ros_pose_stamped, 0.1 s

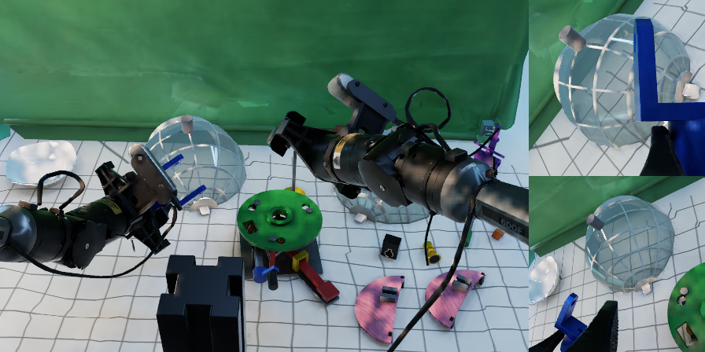R 393 -51 238, 74 41 -53, 1 -80 -60, 86. L 412 163 129, 85 -27 -46, -51 -63 -58, 34. Camera -228 -36 718, 76 5 -64, 6 -100 0
right_pose: {position: {x: 0.3925, y: -0.0515, z: 0.2378}, orientation: {x: -0.866, y: 0.124, z: -0.386, w: 0.293}}
right_gripper: {position: 0.0861}
left_pose: {position: {x: 0.4119, y: 0.1632, z: 0.1286}, orientation: {x: -0.744, y: 0.418, z: -0.510, w: 0.106}}
left_gripper: {position: 0.0339}

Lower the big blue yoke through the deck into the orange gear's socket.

right_pose: {position: {x: 0.3491, y: -0.0428, z: 0.2460}, orientation: {x: -0.858, y: 0.277, z: -0.268, w: 0.338}}
left_pose: {position: {x: 0.3757, y: 0.0987, z: 0.1759}, orientation: {x: -0.631, y: 0.472, z: -0.610, w: 0.081}}
left_gripper: {position: 0.0000}
